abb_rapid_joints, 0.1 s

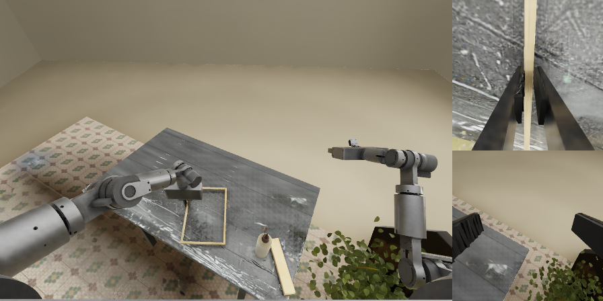R joints 115 -67 -69 -92 11 74 -8, 717 -512 321, 75 -1 -67, 0 -100 1, 96. L joints 24 102 -112 15 38 58 -41, 615 192 29, 0 0 -100, -3 -100 0, 9. Torso joints 249. Base. Camera 61 0 1007, 69 0 -72, 0 -100 0
T_ROB_R: MoveAbsJ [114.7,-67.3,-69.3,-91.8,10.6,74.1,-8.5], vmax, fine, tool0;
T_ROB_R: g_MoveTo 95.7;
T_ROB_L: MoveAbsJ [24.1,101.7,-111.9,14.7,38.2,58.3,-40.8], vmax, fine, tool0;
T_ROB_L: g_MoveTo 9.3;
Set_torso [249.3];
Set_base [0.0,0.0,0.0];

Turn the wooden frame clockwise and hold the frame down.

T_ROB_R: MoveAbsJ [114.9,-67.2,-69.3,-91.9,10.6,74.2,-8.5], vmax, fine, tool0;
T_ROB_L: MoveAbsJ [24.0,101.7,-112.8,14.5,39.1,58.5,-40.6], vmax, fine, tool0;
T_ROB_L: g_MoveTo 3.2;
Set_torso [246.3];
Set_base [0.0,-0.1,0.0];
